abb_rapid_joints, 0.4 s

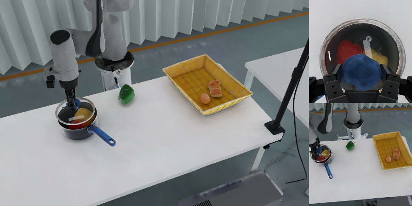R joints -23 16 -13 -121 1 137 24, 468 -343 160, -2 -4 -100, -97 26 0, 58. Camera 1455 -422 1050, -65 31 -69, 43 90 0
MoveAbsJ [-23.1,15.8,-12.7,-120.9,1.4,137.2,23.8], vmax, fine, tool0;
g_MoveTo 57.8;

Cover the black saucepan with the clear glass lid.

MoveAbsJ [-22.3,17.6,-12.8,-122.3,-0.2,141.0,25.9], vmax, fine, tool0;
g_MoveTo 17.7;
